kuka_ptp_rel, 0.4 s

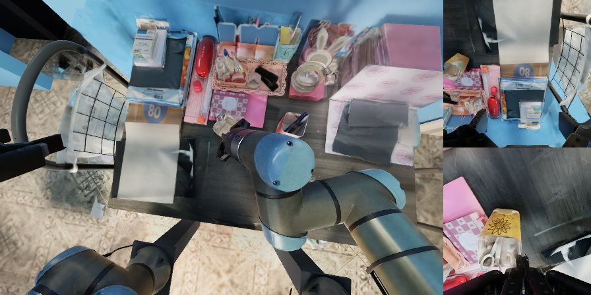R joints 110 -80 117 -151 -76 -41, 476 84 165, 28 36 -89, -89 45 -10, 1. L joints 73 -126 111 -104 -82 -14, 380 361 439, 49 0 -87, 0 100 0, 88. Camera 364 45 688, 15 9 -98, 13 -99 -7

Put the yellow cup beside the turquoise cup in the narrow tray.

R: PTP_REL {A1 0.05, A2 2.17, A3 0.25, A4 -2.23, A5 0.03, A6 0.08}
R: GRIP(28.4)
